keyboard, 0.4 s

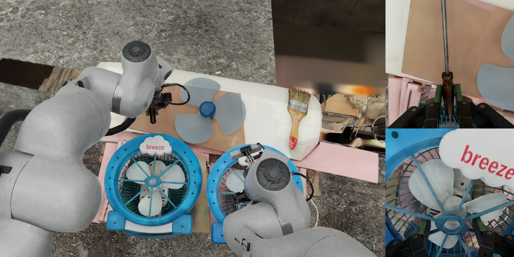R 175 1105 278, 4 99 13, 93 -8 35, 63. L -128 1130 551, 1 100 3, 99 -1 12, 19. Camera 1261, 0 92 40, 100 0 0

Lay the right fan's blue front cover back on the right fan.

R> f3 x40 L> f13 x19
